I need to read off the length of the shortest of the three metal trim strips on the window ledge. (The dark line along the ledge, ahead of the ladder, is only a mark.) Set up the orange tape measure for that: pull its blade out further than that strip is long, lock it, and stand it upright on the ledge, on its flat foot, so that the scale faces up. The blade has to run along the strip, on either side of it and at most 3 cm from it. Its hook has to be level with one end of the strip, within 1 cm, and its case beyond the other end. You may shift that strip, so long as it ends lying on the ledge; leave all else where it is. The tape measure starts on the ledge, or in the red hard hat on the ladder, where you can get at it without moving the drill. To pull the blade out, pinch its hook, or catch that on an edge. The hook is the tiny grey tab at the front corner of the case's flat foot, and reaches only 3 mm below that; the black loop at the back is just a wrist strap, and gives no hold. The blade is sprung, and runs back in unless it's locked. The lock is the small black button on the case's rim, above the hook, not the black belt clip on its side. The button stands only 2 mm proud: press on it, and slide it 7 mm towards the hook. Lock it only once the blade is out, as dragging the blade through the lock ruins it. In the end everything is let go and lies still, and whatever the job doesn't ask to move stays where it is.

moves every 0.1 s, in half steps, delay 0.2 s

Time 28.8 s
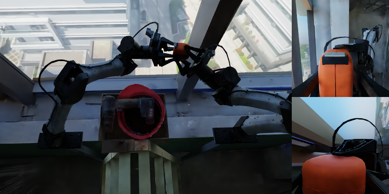C566 R534645362423466555464593507075 L534645363594473480479499402065

R503496499 L500508500
R503496499 L500508500
L491512503
L481514504
L455526511
L431534517495500504500
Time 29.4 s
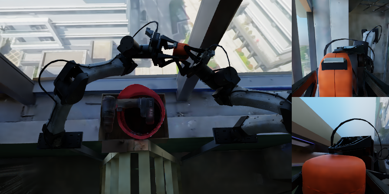C566 R533645362423466555464593507075 L533644363594472480479501402065

L436518513495502504500
R495504504501500496500 L430502508496504507492
R484512509500498493500 L422494501497506505492
R479518513501498491500 L413496500498506506484
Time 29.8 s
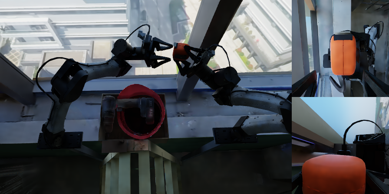C566 R534645362423466555464593507075 L525652368595473483482498402061

R463534523501498484500 L410502505496504509484
R448540531503498478500 L410510505494504513484
R439538534505496474500 L408510504494506513490
R455522521507496483500 L435504497496506509495
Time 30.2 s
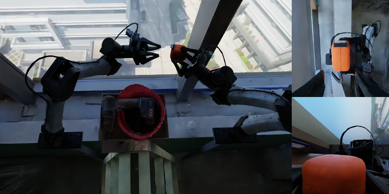C566 R530652366422473556471596504075 L511653371596476484483498401039

R455526518508494481500 L435506493494506508500
R449536519507494478500 L428512488493506510500
R437550526505492474500 L416516492494506513500
R450538517506492480500 L432508493495504511500
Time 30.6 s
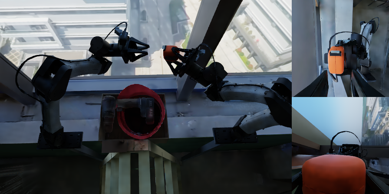C566 R524659370419482556481598504075 L500655372597479484483496402034

R454540515506492480500 L432510486495504511500
R454544515507490478500 L428518481495506511500
R446558519507490476500 L417524481494504513500
R457548514506490480500 L435520486492504512500
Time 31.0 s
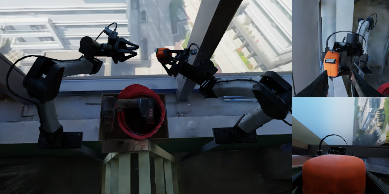C566 R517668374417492555493600503075 L489657374597483485484495401034

R461550512505490482500 L437520480492504512500
R461552515504490479500 L431524473492504512500
R458566520504490476500 L420532473492502512500
R467552514505492482500 L439524476493504510500
